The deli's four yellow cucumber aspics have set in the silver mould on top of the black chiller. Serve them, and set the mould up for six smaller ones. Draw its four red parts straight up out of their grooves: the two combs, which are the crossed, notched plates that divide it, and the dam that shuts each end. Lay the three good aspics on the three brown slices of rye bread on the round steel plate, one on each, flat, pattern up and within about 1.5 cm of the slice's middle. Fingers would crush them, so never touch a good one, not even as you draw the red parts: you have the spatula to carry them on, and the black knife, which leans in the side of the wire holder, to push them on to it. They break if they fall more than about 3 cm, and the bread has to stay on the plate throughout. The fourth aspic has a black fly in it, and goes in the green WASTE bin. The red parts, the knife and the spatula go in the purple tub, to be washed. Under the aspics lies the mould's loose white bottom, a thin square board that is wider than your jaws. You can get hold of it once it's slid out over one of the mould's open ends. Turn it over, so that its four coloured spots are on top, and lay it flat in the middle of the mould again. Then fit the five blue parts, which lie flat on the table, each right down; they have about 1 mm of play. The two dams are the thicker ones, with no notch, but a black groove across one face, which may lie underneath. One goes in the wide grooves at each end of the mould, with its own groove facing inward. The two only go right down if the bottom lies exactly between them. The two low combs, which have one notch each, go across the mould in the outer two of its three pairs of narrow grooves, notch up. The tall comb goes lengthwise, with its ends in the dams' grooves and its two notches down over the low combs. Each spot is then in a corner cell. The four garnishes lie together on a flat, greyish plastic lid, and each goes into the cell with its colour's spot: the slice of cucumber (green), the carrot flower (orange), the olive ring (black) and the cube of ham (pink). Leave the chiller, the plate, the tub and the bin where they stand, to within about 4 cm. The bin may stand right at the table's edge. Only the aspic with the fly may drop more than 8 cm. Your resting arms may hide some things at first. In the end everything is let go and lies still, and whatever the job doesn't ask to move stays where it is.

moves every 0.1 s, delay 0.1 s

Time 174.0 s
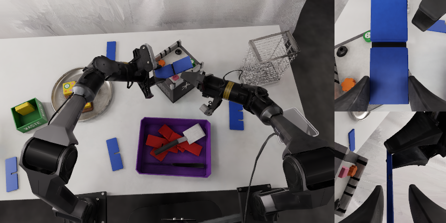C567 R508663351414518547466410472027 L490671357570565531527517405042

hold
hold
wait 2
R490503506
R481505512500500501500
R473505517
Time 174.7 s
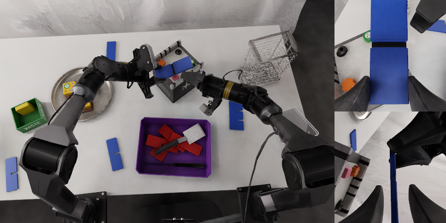C567 R508664351414519547466410473027 L490671357570565531527517405042

R470505519501501501500
R480503515
R490501509
R497499505
R500499504
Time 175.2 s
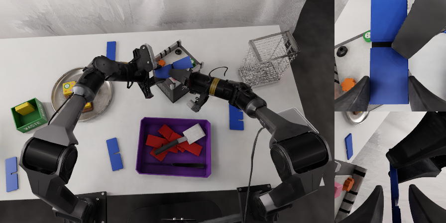C567 R498667356413518546468409474027 L490671357570565531527517405042

R500499503502502499473
R500499503502502499473
R500499502501502500487
R500499502501501500494
R500499501500501500494
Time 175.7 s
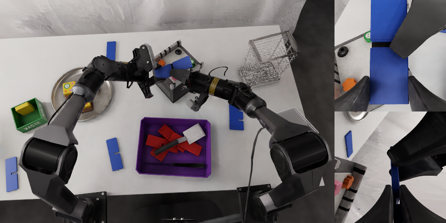C567 R498667356413517547467410473008 L490670357570564531526518405042

R501500501500501500494
hold
hold
L501500499499500500516
L501500499499500500516
L501500499499500500514
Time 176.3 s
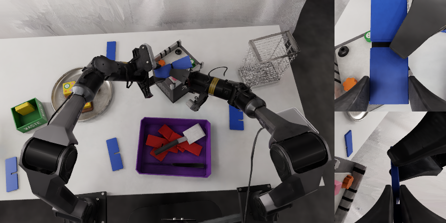C567 R498667357414517548467410473008 L490670357570564531527517405049

R499499498
R498499497
R498499497
R499499497
R499499497 L489491498
R499499498 L479483494
R499499498 L470485498499495500500
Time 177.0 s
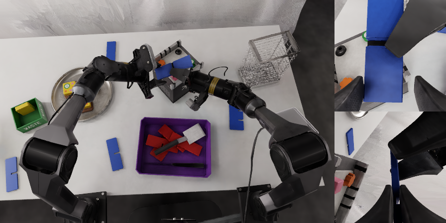C567 R499667357414518549466410473008 L490670356570565530527516405056

R499499498 L464488506499490500500
R503497505493507504494 L461506519496481500500
R507495511487515508494 L459521530494475500500
R511494517481522512494 L456529539493470500500
R513494521478525514494 L454534545492468501500
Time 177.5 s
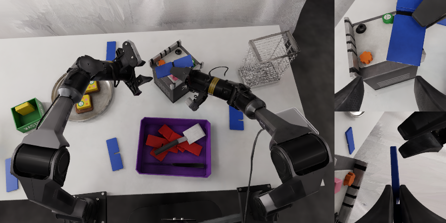C567 R499666359417517553469407482008 L477670361564567539543512410056

R514495521477525515494 L453537546491467501500
R513496520477525516494 L453538546491467500500
R512496519477524517494 L453534547493467500500
R510494518477523518494 L453531548494466500500
R508492517478522520494 L452530548494466501500
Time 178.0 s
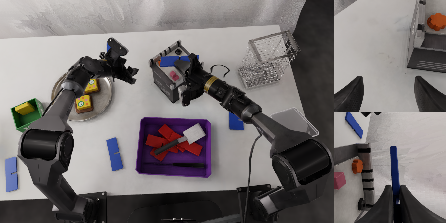C567 R503666365434523572488403520008 L459687377542574552576502436056

R507491516478521521494 L452531548494466501500
R505492515478520521494 L451531547494467501500
R504493514477520521494 L451531547494467500500
R502495512477519522494 L454528543495469500500
R501498511477518522494 L457526539495471500500
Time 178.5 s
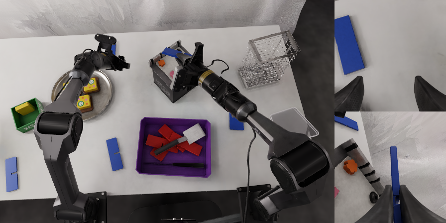C567 R505663370449531580522414547008 L441703395516582556597499475056

R499502510476517523494 L465520530495476501500
R498504509475517523494 L470516524496480501500
R494506506474516523494 L480507514498488500500
R491507504474515523494 L488501508500494500500
R485509500473513523494 L493496504
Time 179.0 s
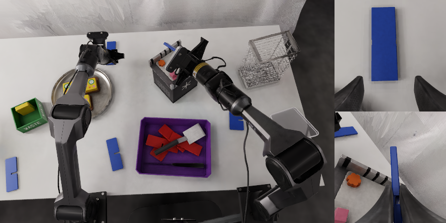C567 R504663373457543580557445561008 L430712404500586551600499502056

R480511497472511523494 L496494503
R473515492472509522494 L496494503
R469517488472507521494 L496495503
R472521488479504516494 L496495503
R477524489487502512494 L497496502
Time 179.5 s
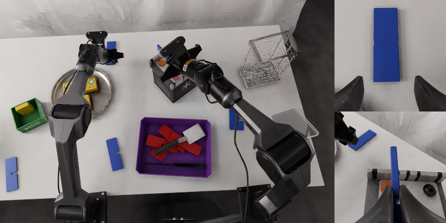C567 R495668371453557568577488563008 L429712405499586551600499503056

R486517493494501507494 L498497501
R493510497497501503494 L500498501
R497505500 L500498501
R498502501 L500498501
R499502501
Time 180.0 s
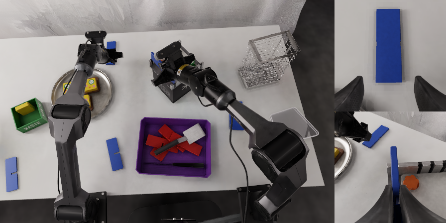C567 R490672367450559564579500562008 L429712405499586552600499504056

R499502501 L500498501
R499501502
hold
hold
R500498501
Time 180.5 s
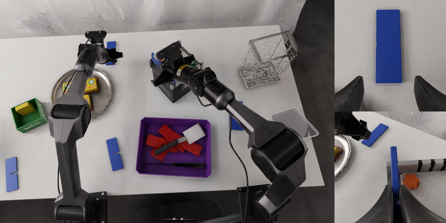C567 R490674368450559563579500562008 L429712405499585552600499504056

R500498500
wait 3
R500498502502500501494 L500506503
R500498504503500502494 L500514506
R500498503503500502494 L500520508
L499528507
